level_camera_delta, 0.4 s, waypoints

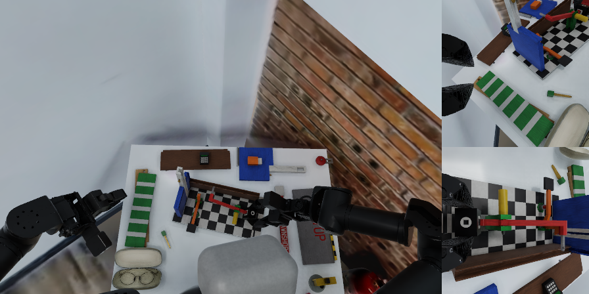R 132 1193 270, -62 77 13, 22 1 98, 40. L -298 1022 279, 31 86 40, -76 48 -44, 25. Camera 1248, 2 91 41, 100 -2 0

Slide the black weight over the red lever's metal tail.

R496498500500500500460 L500500500500500500501
